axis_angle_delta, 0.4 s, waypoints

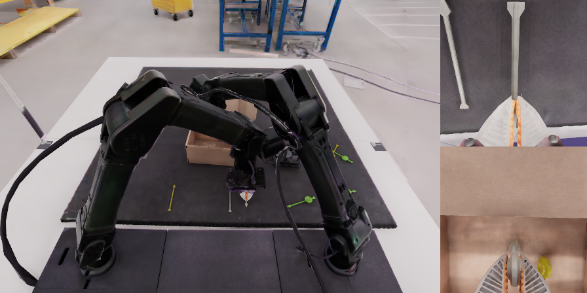R 423 18 72, 32 2 -95, -9 -99 -6, 10. L 180 -76 45, -3 -9 -100, -4 -99 9, 2. Camera -220 2 629, 72 0 -69, 0 -100 0

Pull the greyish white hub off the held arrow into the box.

right position: -0.3 -1.7 -2.9; rotation: -0.95 0.21 -0.25 4.2; gripper: 0.0
left position: 0.1 1.5 -2.7; rotation: 0.97 -0.15 0.18 5.7; gripper: 0.0
